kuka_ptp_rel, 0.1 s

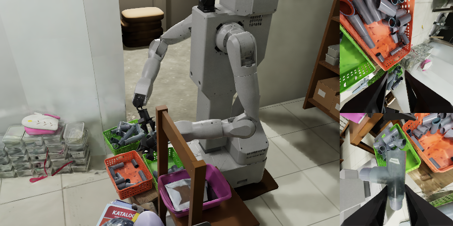R joints -39 -45 85 89 -49 -29 33, 400 -49 197, -17 65 -74, 85 -29 -44, 38. L joints -7 19 -21 -95 120 -4 -40, 510 105 203, 58 -35 -74, 77 -5 63, 38. Torso joints -533. Base. Camera 792 1455 1411, -27 -78 -56, -95 32 0

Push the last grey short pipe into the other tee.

R: PTP_REL {A1 -0.47, A2 -0.01, A3 0.44, A4 0.25, A5 0.69, A6 -0.26, A7 0.00}
R: GRIP(0.0)
L: PTP_REL {A1 1.32, A2 -1.76, A3 0.34, A4 2.41, A5 -1.07, A6 -1.80, A7 -0.57}
L: GRIP(38.6)
